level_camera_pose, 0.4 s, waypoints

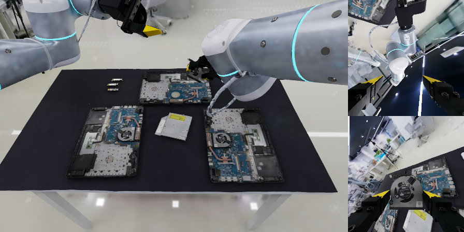R 69 461 628, -60 58 55, 76 62 18, 70. L -31 192 499, 86 0 -51, 42 -59 69, 84. Camera 679, -2 74 67, 100 3 0
R517615407440558555576562518070 L492548375586500449542441569084

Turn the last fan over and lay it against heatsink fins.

R511624416450571550585551513030 L489546375586500449541441569085
